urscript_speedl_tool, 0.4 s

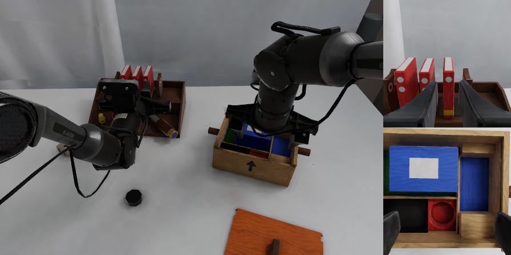R 151 384 391, 12 95 30, 94 -1 -33, 94. L -127 361 544, 9 0 100, 100 -1 -9, 22. Camera 485, -1 67 74, 100 1 0

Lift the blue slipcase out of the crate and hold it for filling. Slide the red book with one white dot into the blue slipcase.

speedl(in_tool([0.067, -0.056, 0.060, 0.00, 0.01, -0.01]), a=5) # right
rq_move(14) # right
speedl(in_tool([0.000, 0.000, 0.000, 0.00, 0.00, 0.00]), a=5) # left
rq_move(200) # left
